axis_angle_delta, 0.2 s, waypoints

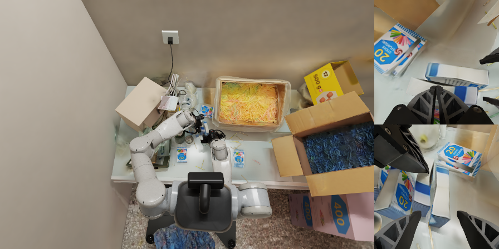R 427 -71 67, 67 22 -71, 31 -95 0, 52. L 493 -22 81, 20 -47 -86, -93 -38 0, 0. Camera 3 56 1378, 35 1 -94, 1 -100 -1

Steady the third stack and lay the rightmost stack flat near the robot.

right position: 0.6 0.1 -0.7; rotation: 0.54 -0.32 -0.78 0.2; gripper: 5.1
left position: -0.1 0.2 -0.1; rotation: 0.70 0.53 0.48 0.5
